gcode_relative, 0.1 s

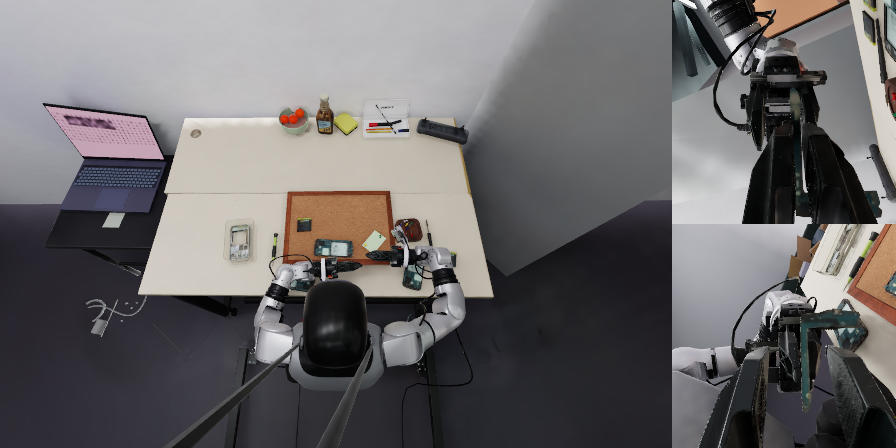R 260 -94 158, 5 100 -4, 40 -6 -91, 33. L 234 -59 138, 8 -99 7, 40 -3 -92, 5. Camera -46 -2 1002, 44 1 -90, 1 -100 -1

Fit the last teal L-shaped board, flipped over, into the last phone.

T1 G91 G1 X0.3 Y-0.6 Z-0.8 A-0.5 B0.1 C0.1 S34.1
T2 G91 G1 X0.4 Y0.0 Z-0.1 A0.1 B-0.1 C-0.1 S0.3
